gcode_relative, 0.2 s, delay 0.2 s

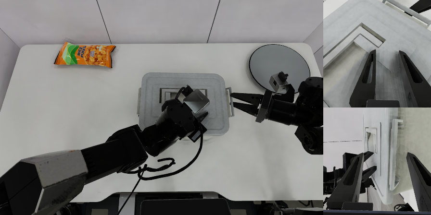R 315 -178 156, 40 88 -26, -2 -27 -96, 57. L 284 -80 157, 57 -67 -48, -76 -65 0, 31. Camera 77 27 673, 38 0 -92, 0 -100 0

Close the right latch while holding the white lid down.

T1 G91 G1 X0.5 Y2.9 Z1.0 A-4.6 B0.1 C-0.6 S56.2
T2 G91 G1 X0.0 Y0.0 Z0.0 A0.0 B0.0 C0.0 S30.0
